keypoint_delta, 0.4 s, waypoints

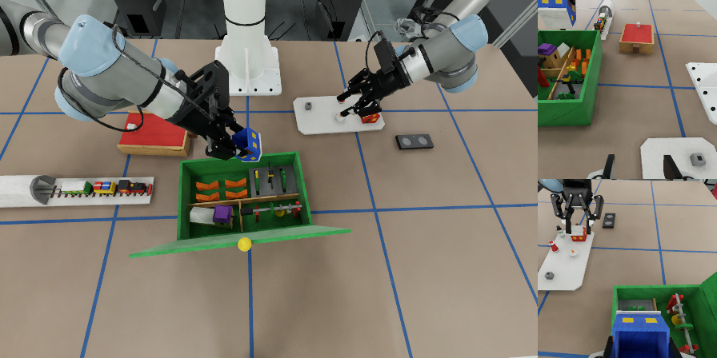R -39 461 303, 62 78 5, 9 -1 -100, 56. L 244 534 488, -69 72 -4, -8 -2 100, 54. Camera 707, 4 91 42, 100 -5 0

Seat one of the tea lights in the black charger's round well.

R469564475385549453380551532 L484532553601561510604559501
